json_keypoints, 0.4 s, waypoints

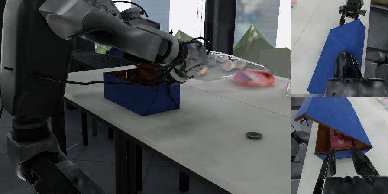R 277 -112 89, 9 86 -51, 99 -10 0, 28. L 263 -5 156, 19 -72 -67, -97 -24 -1, 0. Camera -313 -909 326, 54 80 -27, 83 -56 0
{"right": {"points": [266.6, -215.1, 150.0, 253.2, -109.5, 89.4, 301.4, -114.6, 89.4]}, "left": {"points": [240.9, 81.6, 236.6, 253.5, -7.1, 156.1, 272.9, -2.3, 156.3]}}

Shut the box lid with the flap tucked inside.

{"right": {"points": [200.6, -238.9, 150.2, 215.2, -125.8, 109.6, 245.3, -134.0, 109.5]}, "left": {"points": [240.7, 81.3, 236.5, 252.9, -7.4, 156.0, 272.3, -2.7, 156.2]}}
